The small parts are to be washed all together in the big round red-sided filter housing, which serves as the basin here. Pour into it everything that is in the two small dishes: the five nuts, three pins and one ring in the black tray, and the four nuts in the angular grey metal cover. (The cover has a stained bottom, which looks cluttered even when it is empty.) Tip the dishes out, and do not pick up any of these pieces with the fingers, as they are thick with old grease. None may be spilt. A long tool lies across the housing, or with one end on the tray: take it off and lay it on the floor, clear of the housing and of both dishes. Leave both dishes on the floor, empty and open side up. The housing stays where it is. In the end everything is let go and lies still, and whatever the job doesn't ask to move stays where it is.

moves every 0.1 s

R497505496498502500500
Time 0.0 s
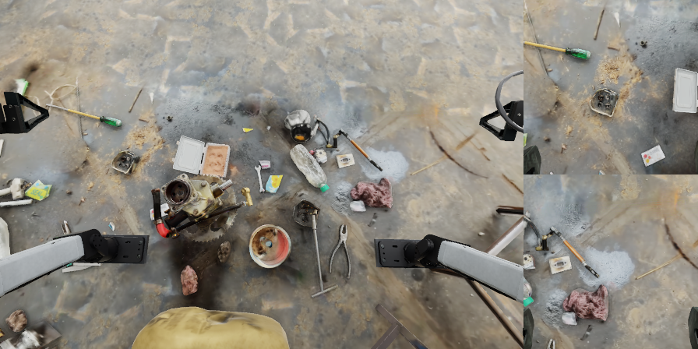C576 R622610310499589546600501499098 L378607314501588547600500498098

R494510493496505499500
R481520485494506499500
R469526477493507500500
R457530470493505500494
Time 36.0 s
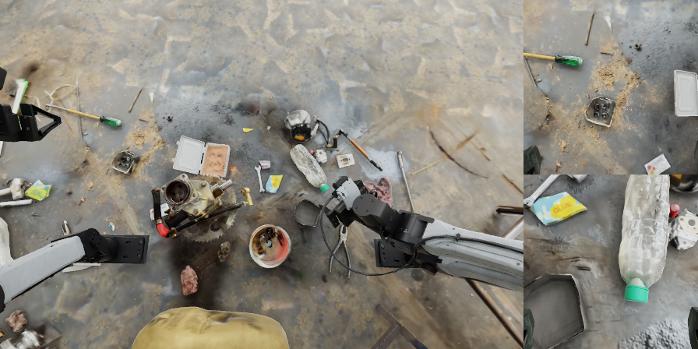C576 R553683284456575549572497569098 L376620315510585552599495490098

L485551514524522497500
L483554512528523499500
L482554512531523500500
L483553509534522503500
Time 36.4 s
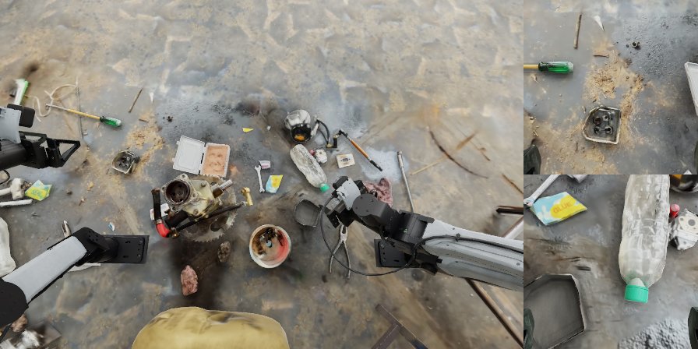C576 R553683284456575549572497569098 L368645313523576561597490476098

L483552506536521506500
L484553502537519508500
L484553498536516510500
L486550496533511512500
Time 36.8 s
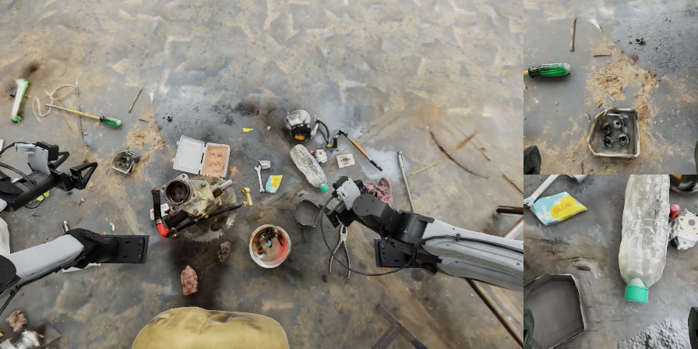C576 R553683284456575549572497569098 L364670308530560574594495466098

L486546496530508513500
L488538503524505513500
L489533510519502511500
L498528515514502507500
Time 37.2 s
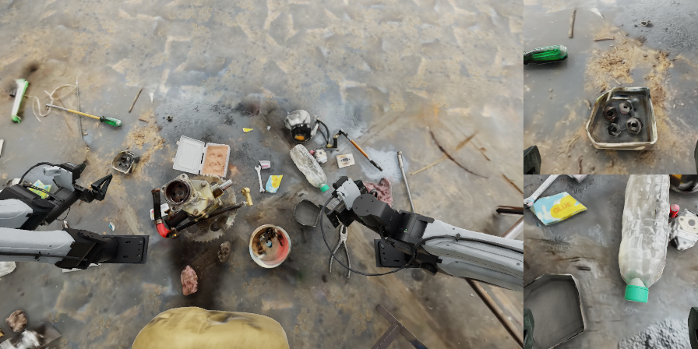C576 R553683284456575549572497569098 L362689305529551581594502465098

L506528516509502501500
L512520512505503497500
L514513508503503495500
L508503505503502497500
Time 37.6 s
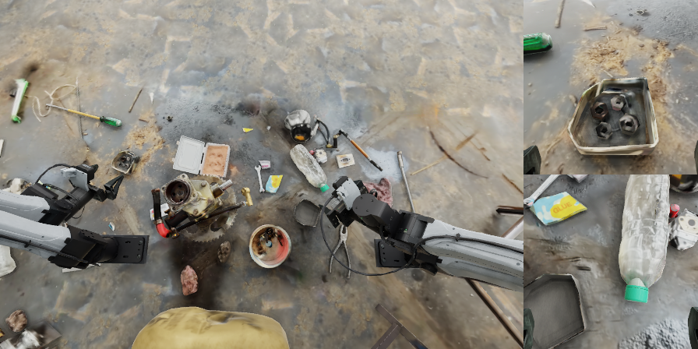C576 R553683284456575549572497569098 L366698307532549581593500463098

L505499503503501497500
L504497502502501497500
L505498500502501497500
L506498500501501496500
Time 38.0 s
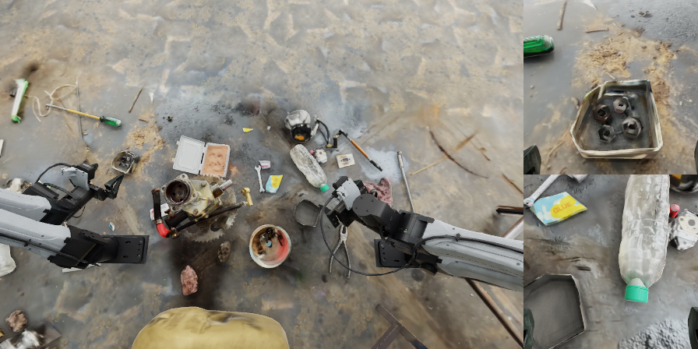C576 R553683284456575549572497569098 L365698308532548582593501463098

L506498499501501496500
L507499499501502496500
L506499499501502497500
L505500499
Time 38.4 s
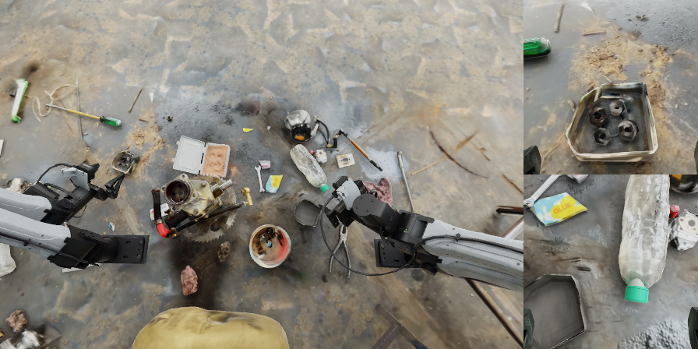C576 R553683284456575549572497569098 L366698308533547582593499463098

L503499499
hold
hold
hold
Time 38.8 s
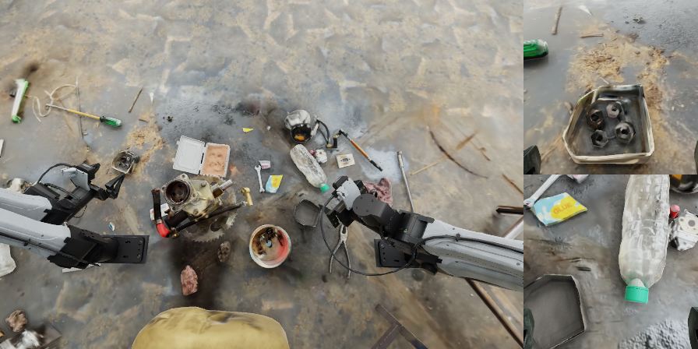C576 R553683284456575549572497569098 L367698308534546582593498462098

hold
hold
hold
hold
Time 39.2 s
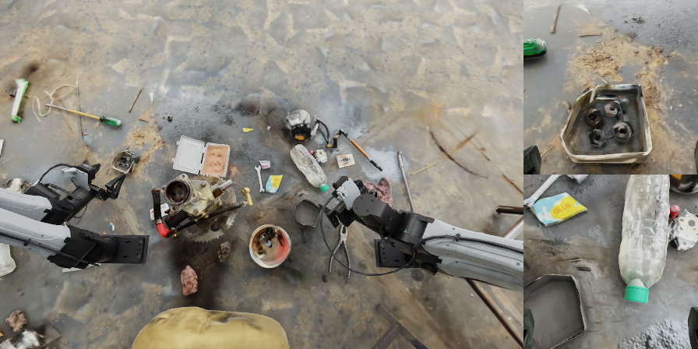C576 R553683284456575549572497569098 L367698308535546582592498462098

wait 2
L495500504501499502500
L492499507502498504500
L490502510503498504500
L490505511502497504500
L492510512501496502500
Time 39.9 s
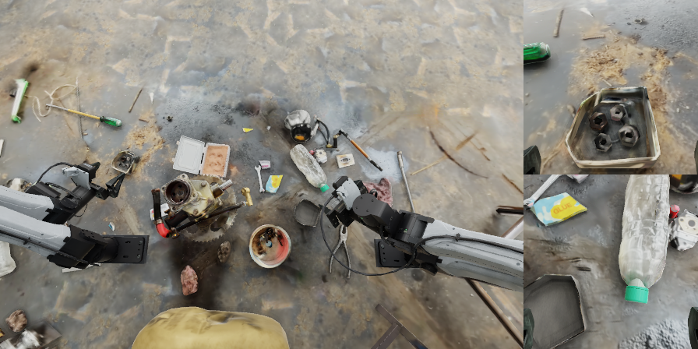C576 R553683284456575549572497569098 L367698310534545583592500462098

L492511513501496502500
L491513513500496503500
L490512514500495503500
L492512514500495503500
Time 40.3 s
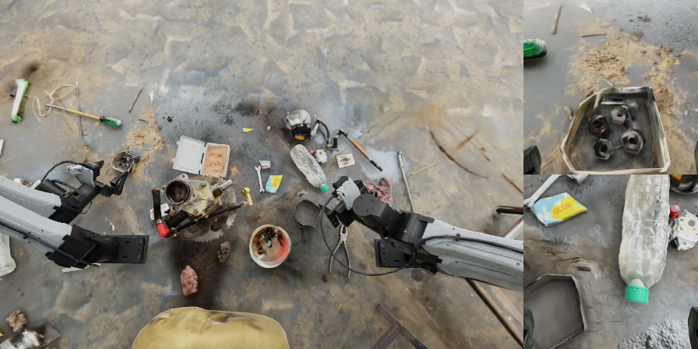C576 R553683284456575549572497569098 L367702312534544583593500462098

L494513513499496502500
L494513513499496502500
L494512514500496503500
L496512514499495502500
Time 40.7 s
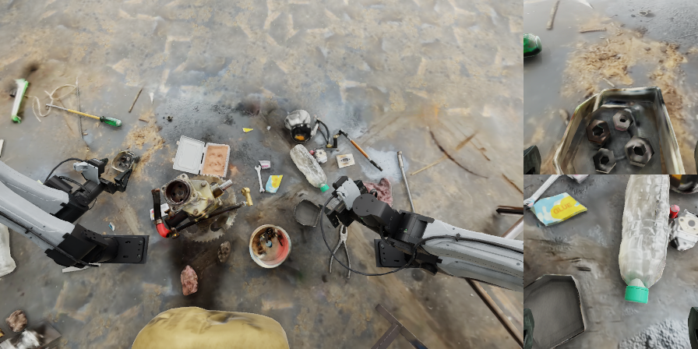C576 R553683284456575549572497569098 L368706316534545583592499462098

L496512514499495502500
L496510514499496502500
L496510514499496502500
L497508511499496502500
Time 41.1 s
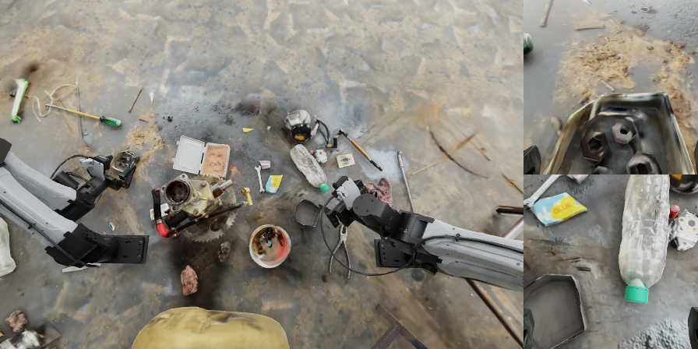C576 R553683284456575549572497569098 L370709319535545582592499461098

L498508508499497501500
L496506505499496501471
L493504505500496502471
L495503502499496502484
